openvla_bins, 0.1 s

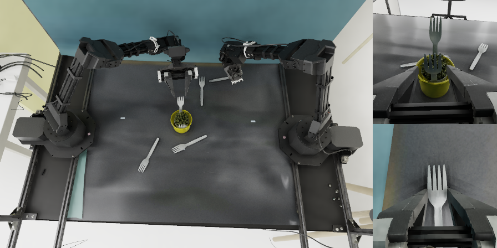R 214 -220 1088, 30 28 91, 24 90 -35, 24. L -24 -112 915, 12 99 -12, -99 11 -7, 36. Camera 951, 0 -36 -93

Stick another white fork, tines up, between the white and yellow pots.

124 132 115 130 122 114 0 127 122 112 156 135 123 145
